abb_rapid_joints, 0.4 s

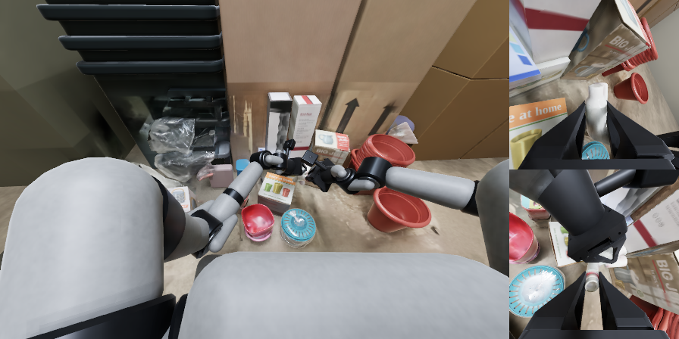R joints -29 70 -51 -128 30 33 -1, 487 -153 265, 58 35 -74, 76 -55 34, 20. L joints -13 0 -30 -88 48 49 2, 556 -145 234, 38 -75 -54, -46 -66 60, 28. Torso joints 17. Base. Camera 66 59 736, 70 0 -72, 0 -100 1
T_ROB_R: MoveAbsJ [-28.8,69.9,-51.2,-128.4,30.0,33.4,-1.0], vmax, fine, tool0;
T_ROB_R: g_MoveTo 19.8;
T_ROB_L: MoveAbsJ [-13.1,0.5,-29.6,-88.1,48.2,49.5,2.2], vmax, fine, tool0;
T_ROB_L: g_MoveTo 28.2;
Set_torso [16.6];
Set_base [0.0,0.0,0.0];

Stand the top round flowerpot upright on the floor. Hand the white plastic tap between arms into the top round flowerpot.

T_ROB_R: MoveAbsJ [-28.5,69.9,-51.2,-127.9,29.3,33.4,-1.0], vmax, fine, tool0;
T_ROB_R: g_MoveTo 0.0;
T_ROB_L: MoveAbsJ [-13.0,0.2,-29.6,-88.0,48.1,49.9,2.1], vmax, fine, tool0;
T_ROB_L: g_MoveTo 46.4;
